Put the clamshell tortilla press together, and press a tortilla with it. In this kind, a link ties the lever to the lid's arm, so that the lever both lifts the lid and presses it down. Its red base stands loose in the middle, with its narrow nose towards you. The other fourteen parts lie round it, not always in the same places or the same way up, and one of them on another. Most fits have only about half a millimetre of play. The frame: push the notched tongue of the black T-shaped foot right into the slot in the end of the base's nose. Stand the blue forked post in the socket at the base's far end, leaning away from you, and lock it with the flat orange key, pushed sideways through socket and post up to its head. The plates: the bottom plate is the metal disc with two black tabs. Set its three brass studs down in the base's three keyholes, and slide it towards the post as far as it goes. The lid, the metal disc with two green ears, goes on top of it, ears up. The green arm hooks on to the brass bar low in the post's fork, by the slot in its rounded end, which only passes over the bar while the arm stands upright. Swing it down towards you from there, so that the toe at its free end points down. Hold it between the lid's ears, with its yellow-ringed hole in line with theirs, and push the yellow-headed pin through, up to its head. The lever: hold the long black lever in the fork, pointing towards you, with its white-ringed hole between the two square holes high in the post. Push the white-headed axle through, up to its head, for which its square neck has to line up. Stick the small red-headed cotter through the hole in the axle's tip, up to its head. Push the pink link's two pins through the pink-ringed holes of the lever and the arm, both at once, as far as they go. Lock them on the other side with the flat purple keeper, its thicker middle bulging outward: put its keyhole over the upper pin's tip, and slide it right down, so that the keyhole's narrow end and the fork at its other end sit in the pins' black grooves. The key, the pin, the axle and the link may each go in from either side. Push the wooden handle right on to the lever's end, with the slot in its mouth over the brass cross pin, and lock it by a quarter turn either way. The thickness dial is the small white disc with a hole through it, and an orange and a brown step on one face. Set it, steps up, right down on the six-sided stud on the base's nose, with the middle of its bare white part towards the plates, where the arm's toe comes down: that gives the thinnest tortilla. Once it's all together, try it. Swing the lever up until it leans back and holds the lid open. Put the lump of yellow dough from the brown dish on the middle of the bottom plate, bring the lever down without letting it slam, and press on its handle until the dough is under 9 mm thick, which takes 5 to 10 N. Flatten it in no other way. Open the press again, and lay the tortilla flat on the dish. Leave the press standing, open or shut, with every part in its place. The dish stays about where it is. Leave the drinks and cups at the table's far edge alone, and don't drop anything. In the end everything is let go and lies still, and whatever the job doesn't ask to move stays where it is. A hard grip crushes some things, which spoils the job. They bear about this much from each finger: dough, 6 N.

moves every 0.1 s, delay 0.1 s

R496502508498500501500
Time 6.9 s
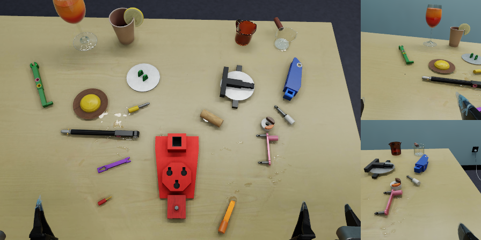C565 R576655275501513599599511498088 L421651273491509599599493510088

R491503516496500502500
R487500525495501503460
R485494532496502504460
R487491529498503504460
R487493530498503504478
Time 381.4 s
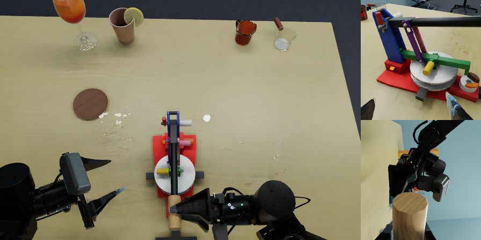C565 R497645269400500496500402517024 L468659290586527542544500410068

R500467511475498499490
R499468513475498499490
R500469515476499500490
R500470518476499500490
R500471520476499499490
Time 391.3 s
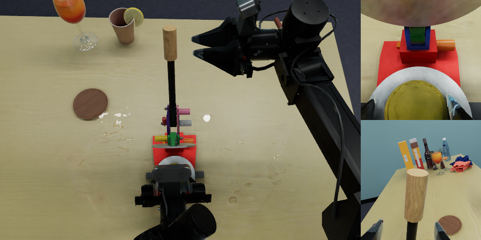C565 R507608337400498496495534594045 L498678297496549587600501504068

L502500500
hold
hold
L501500499500500500487
L501500500500500500487
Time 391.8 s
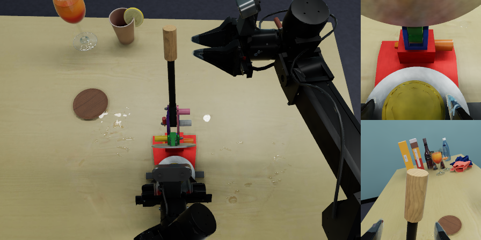C565 R507608337400498496495534594045 L498678297497550587600500503066

L500500500500499500491
hold
hold
hold
hold
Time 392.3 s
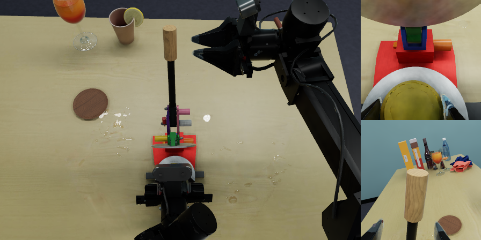C565 R507608337400498496495534594045 L498678297497550587600500503057

hold
hold
hold
L500491500
L500483500
L499476500
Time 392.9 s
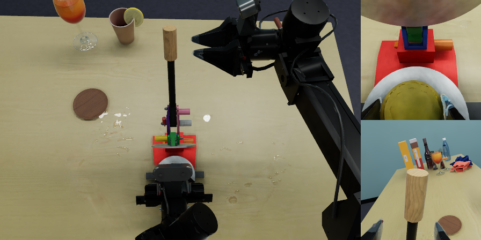C565 R507608337400498496495534594045 L498678297496551586600501504057

L501471501
L501480501
L500489500
L500495500
L501494501
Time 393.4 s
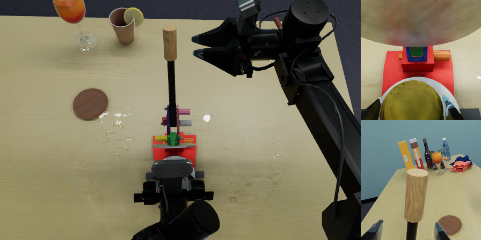C565 R507608337400498496495534594045 L498671297496551586600502504057

L501494501
L501494501
L501495501
L501496501
L500497501
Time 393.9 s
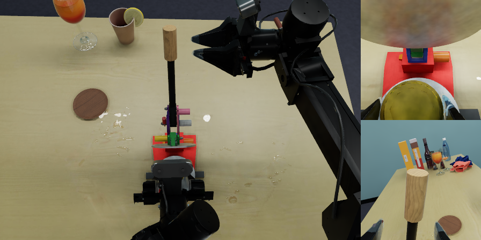C565 R507608337400498496495534594045 L498671297496551586600501504057

L500498501
hold
hold
hold
L491499497499501500500
L482498494
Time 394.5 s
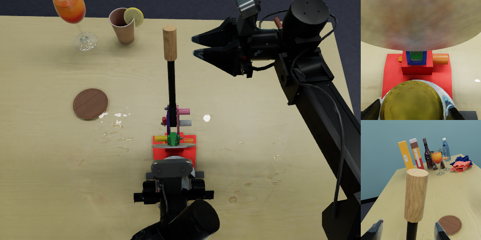C565 R507608337400498496495534594045 L498670297497550587600500504057

L471498494497501500500
L466500495496502500500
L469500496496502501500
L470501499496503501500
L468502502495504500500
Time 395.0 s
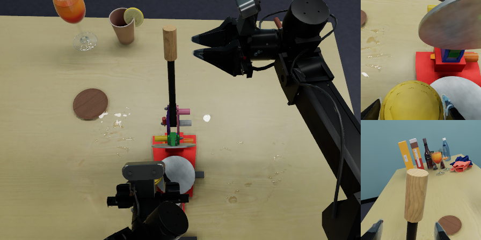C565 R507608337400498496495534594045 L484667294497552585600500504057

L464502505495504500500
L466502508496505500500
L468503510496506500500
L468503512496506499500
L482503508497505499500
